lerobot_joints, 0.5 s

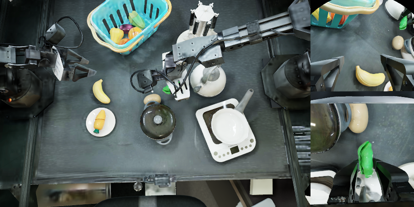R joints 2 17 9 0 63 -9, -22 -59 60, 0 1 -100, 98 21 0, 27. L joints 11 -45 79 6 1 -38, 46 223 95, 14 -80 -58, -77 -46 44, 62. Camera -292 10 792, 28 0 -96, -3 -100 -1
{"right_j1.pos": 1.7, "right_j2.pos": 16.8, "right_j3.pos": 8.6, "right_j4.pos": 0.2, "right_j5.pos": 63.1, "right_j6.pos": -9.0, "right_grip.pos": 43, "left_j1.pos": 10.8, "left_j2.pos": -45.3, "left_j3.pos": 79.2, "left_j4.pos": 5.6, "left_j5.pos": 1.5, "left_j6.pos": -38.0, "left_grip.pos": 100}

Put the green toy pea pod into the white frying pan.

{"right_j1.pos": 2.2, "right_j2.pos": 16.8, "right_j3.pos": 8.5, "right_j4.pos": 0.2, "right_j5.pos": 63.3, "right_j6.pos": -8.6, "right_grip.pos": 27, "left_j1.pos": 10.8, "left_j2.pos": -45.3, "left_j3.pos": 79.2, "left_j4.pos": 5.6, "left_j5.pos": 1.5, "left_j6.pos": -38.0, "left_grip.pos": 100}
